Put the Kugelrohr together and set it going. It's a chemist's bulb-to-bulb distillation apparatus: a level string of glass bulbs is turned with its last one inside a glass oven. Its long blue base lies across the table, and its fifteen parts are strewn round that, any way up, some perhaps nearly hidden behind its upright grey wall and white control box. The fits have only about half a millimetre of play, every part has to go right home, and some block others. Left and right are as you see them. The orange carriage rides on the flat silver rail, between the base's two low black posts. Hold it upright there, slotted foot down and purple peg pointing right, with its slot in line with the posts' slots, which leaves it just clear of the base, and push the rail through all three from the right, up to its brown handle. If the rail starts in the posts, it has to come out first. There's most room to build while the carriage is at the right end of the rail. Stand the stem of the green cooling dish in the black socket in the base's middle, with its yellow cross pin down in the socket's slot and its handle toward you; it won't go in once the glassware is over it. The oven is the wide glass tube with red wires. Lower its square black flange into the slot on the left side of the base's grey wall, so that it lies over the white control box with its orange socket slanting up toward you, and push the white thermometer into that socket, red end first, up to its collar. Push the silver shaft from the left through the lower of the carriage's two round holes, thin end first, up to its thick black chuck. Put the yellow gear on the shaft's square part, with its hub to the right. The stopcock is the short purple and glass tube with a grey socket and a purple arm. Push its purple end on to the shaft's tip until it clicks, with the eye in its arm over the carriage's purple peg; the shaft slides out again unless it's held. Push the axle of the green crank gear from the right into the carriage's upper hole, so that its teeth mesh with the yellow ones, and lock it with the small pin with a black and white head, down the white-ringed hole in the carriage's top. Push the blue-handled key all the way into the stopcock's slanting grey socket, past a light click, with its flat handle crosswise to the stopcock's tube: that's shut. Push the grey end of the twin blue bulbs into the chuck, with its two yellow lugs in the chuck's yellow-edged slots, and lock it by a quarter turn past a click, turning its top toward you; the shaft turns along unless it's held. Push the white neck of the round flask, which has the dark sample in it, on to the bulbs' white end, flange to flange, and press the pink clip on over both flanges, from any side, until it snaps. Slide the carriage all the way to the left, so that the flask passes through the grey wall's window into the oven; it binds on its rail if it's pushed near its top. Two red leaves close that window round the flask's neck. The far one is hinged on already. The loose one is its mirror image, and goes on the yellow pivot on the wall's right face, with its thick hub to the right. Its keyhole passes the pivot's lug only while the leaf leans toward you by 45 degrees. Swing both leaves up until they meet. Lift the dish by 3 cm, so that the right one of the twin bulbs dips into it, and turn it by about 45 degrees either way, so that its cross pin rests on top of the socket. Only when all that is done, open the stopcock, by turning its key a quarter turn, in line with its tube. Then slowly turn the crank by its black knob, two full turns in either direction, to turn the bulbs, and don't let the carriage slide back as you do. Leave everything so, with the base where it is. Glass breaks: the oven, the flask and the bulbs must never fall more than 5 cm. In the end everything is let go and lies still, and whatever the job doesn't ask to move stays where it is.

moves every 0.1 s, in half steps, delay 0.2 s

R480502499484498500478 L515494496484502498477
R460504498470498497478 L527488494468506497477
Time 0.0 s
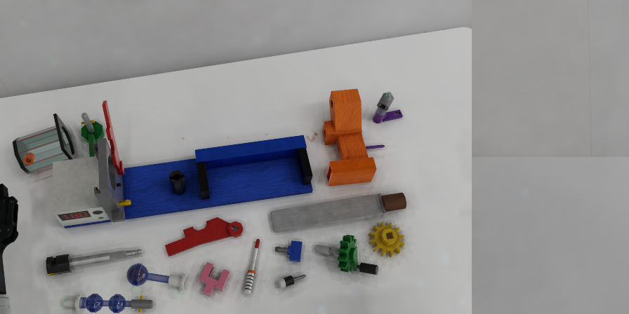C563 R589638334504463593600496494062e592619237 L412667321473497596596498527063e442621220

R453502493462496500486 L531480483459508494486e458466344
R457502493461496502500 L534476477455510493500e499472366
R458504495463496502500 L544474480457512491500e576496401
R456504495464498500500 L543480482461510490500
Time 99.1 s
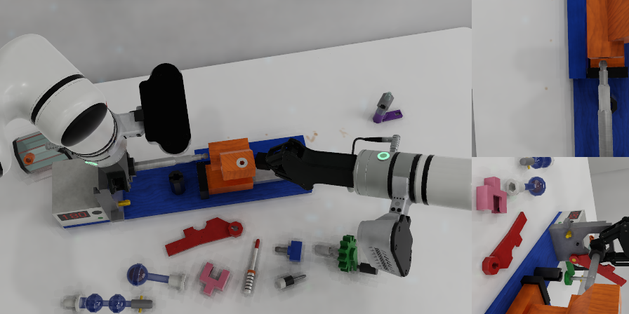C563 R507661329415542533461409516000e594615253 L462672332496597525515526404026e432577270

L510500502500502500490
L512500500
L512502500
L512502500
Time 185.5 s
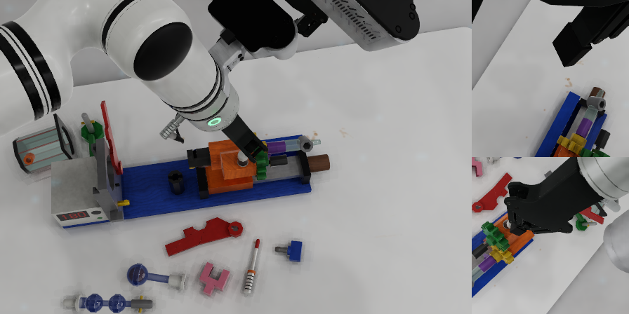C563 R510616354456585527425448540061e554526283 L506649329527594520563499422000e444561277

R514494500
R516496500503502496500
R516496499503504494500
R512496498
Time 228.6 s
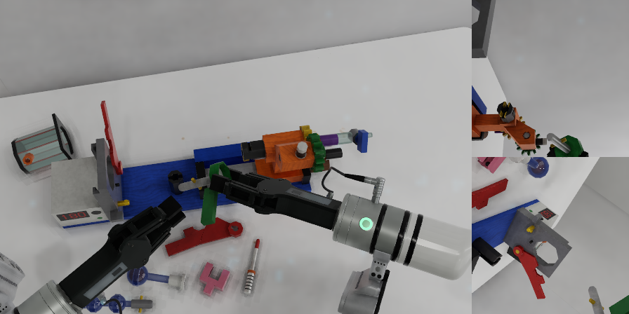C563 R495646316409518538462425445036e608601262 L485638304575495566495400497020e433616203

R479520519507490467490
R479520521510490465490
R479522519510490465490
R479520519509490467490
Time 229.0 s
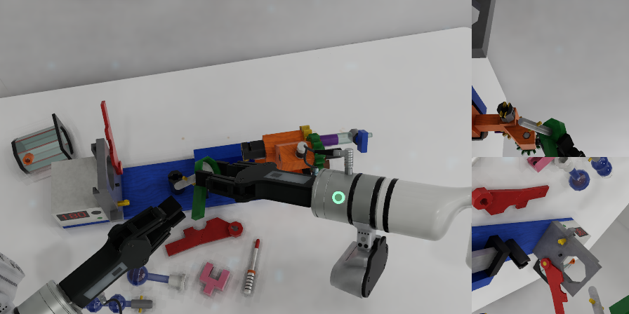C563 R491651320414538534449440439036e605594273 L485638304575495566495400497020e433616203

R479522521507490467490
R478520523508490465490e429428566
R480520525510490465490
R478516527513488466490
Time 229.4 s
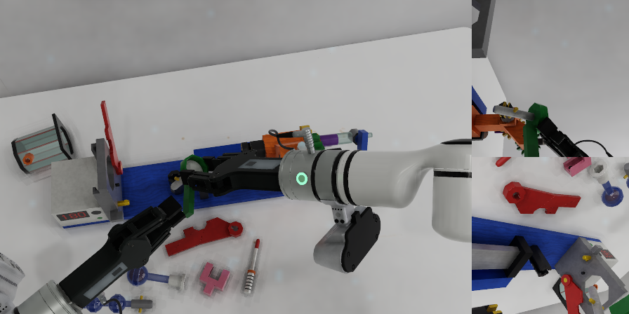C563 R487657324423557530441456433036e595584285 L485638304575495566495400497020e433616203

R478518527510488465490
R474518522509488467490
R475500514507492483490
R477502506504494485490
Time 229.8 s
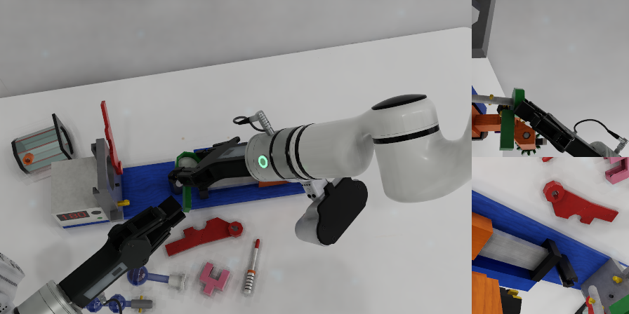C563 R484662329438573529437476426036e575567294 L485638304575495566495400497020e433616203

R486514512505494479490
R475504514507492481490
R475496504505492491490
R474498496505490493490
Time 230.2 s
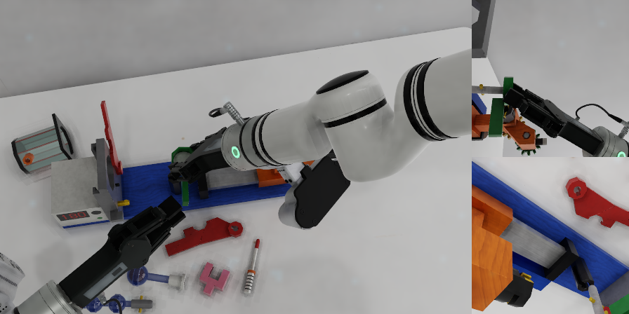C563 R482665332449581529436487424036e553555291 L485638304575495566495400497020e433616203

R490510502502496488490
R483508503504490486490
R482508497504488485490
R488512500504492485490
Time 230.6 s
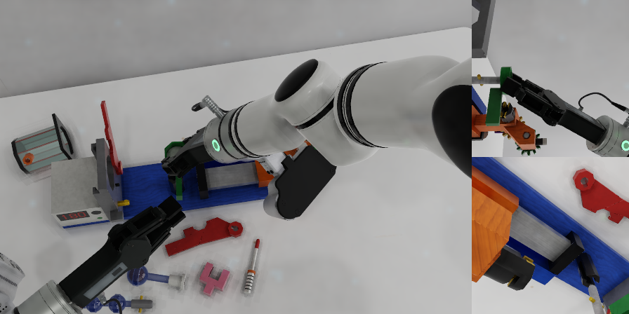C563 R480665334454583530436492423036e536553283 L485638304575495566495400497020e433616203

R488508496504492490490
R493506493501494496490
hold
hold
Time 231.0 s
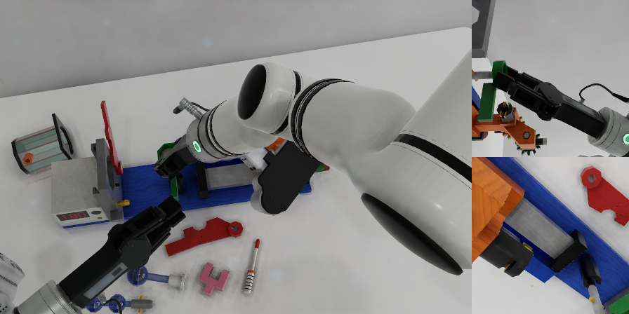C563 R477667334460587530440500420036e527557275 L485638304575495566495400497020e433616203

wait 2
R500502498
R500504498
R500504498
hold
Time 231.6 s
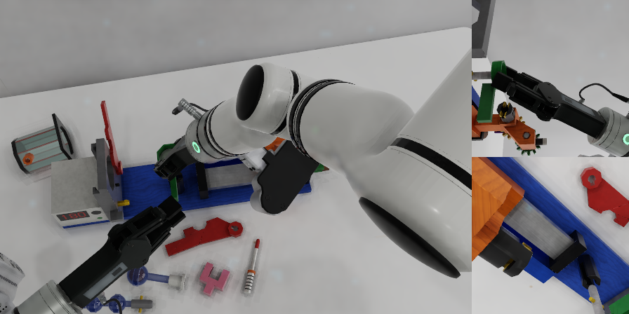C563 R477667334460587530440500420036e527557275 L485638304575495566495400497020e433616203

R500506500
R500512500
R500514500
R502514500
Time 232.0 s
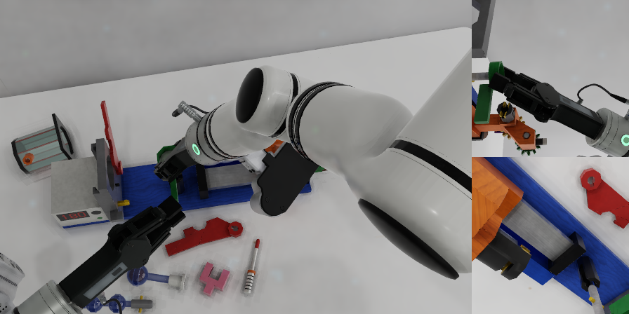C563 R477668333460587529441500420036e527558275 L485638304575495566495400497020e433616203

R502514498
R500516500
R500512500
R500512498e511506510
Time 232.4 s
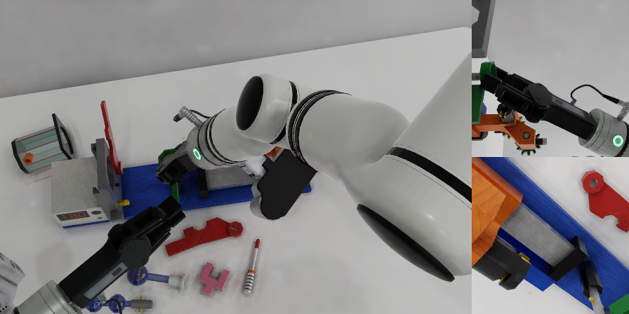C563 R477671334460587530440500420036e527560276 L485638304575495566495400497020e433616203

R500514498e511508510
R502510500
R500512500
R500514500
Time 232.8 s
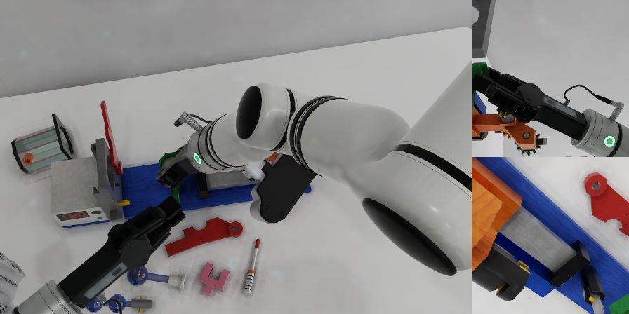C563 R477673334460587530441500420036e529562277 L485638304575495566495400497020e433616203

R500512498
R500512498
R500514500
R500512500
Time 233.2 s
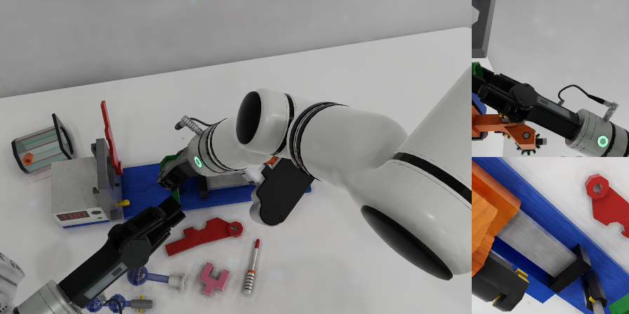C563 R477675334460587530441500420036e529565277 L485638304575495566495400497020e433616203

R500512498
R500514498
R500514500
R500514500e511512508
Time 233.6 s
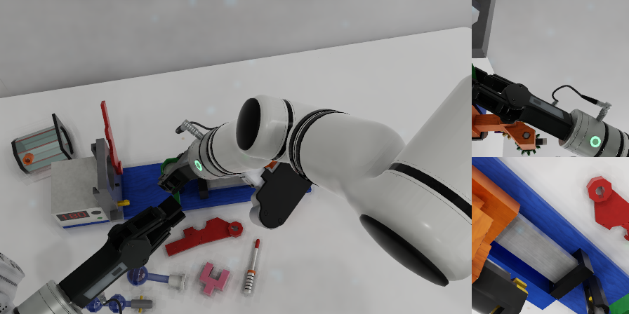C563 R477678334460587530441500420036e529567277 L485638304575495566495400497020e433616203

R500514498e511512508
R502510498
R502510498
R503512496
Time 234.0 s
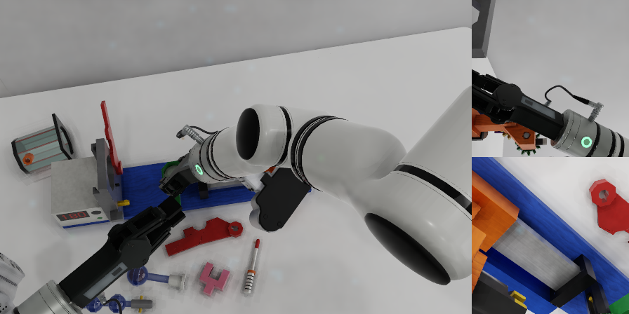C563 R477680334460587530441500420036e531570277 L485638304575495566495400497020e433616203

R503510496
R502506498
R500500500
hold
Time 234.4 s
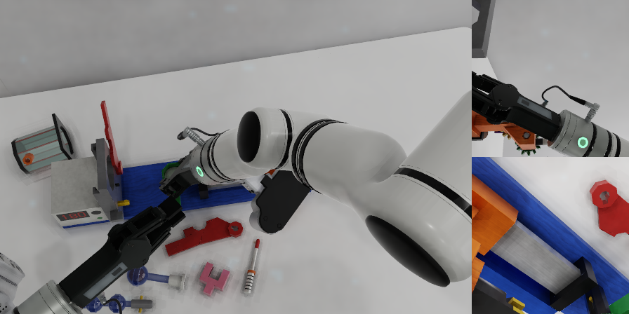C563 R477681334460586530441500420036e531571277 L485638304575495566495400497020e433616203

hold
hold
L487512494485498504517
L475526490469494505517
